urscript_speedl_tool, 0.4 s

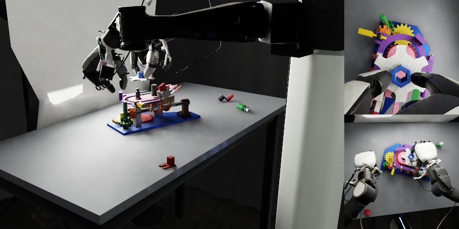R -110 309 1444, -22 94 -25, -73 1 68, 26, tips -12 -98 80, -12 -45 85, -23 -74 14, -41 -74 7, -58 -73 -5. L -177 322 1267, 44 85 28, -88 35 33, 22, tips 12 -96 78, 13 -48 77, 18 -72 14, 35 -73 4, 53 -71 -3. Camera 492, 0 31 95, 100 0 0

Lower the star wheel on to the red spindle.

speedl(in_tool([0.023, -0.004, 0.037, 0.03, -0.01, -0.06]), a=5) # right
rq_move(255) # right
set_thumb([0.000, 0.000, 0.000]) # right
set_index([0.000, 0.000, 0.000]) # right
set_middle([0.000, 0.000, 0.000]) # right
set_ring([0.000, 0.000, 0.000]) # right
set_little([0.000, 0.000, 0.000]) # right
speedl(in_tool([0.000, 0.000, 0.000, 0.00, 0.00, 0.00]), a=5) # left
rq_move(180) # left
set_thumb([0.000, 0.000, 0.000]) # left
set_index([0.000, 0.000, 0.000]) # left
set_middle([0.000, 0.000, 0.000]) # left
set_ring([0.000, 0.000, 0.000]) # left
set_little([0.000, 0.000, 0.000]) # left
